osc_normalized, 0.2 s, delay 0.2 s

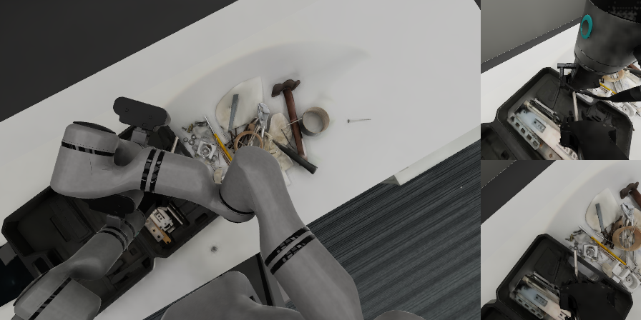R 375 -52 103, 4 -4 -100, -69 -72 0, 8. L 323 -3 106, 32 -32 -89, -69 -72 1, 28. Camera 246 -192 706, 6 -5 -100, -49 -87 1

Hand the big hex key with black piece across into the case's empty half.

[0.003, 0.000, 0.002, 0.000, 0.000, 0.000, 1.00, 0.004, 0.003, 0.001, -0.003, 0.001, 0.003, 1.00]
